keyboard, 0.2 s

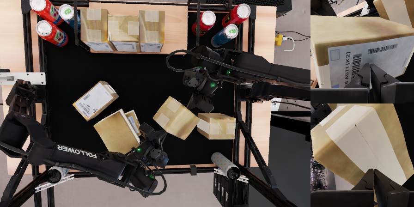R 160 584 -57, -46 52 -72, 17 85 51, 0. L 79 590 -150, 74 44 51, 24 54 -81, 0. Camera 751, 7 99 -8, 100 -7 0

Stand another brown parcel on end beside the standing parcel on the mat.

R> d2 s4 i7 q7 j11 L> d17 s13 i16 e2 j6
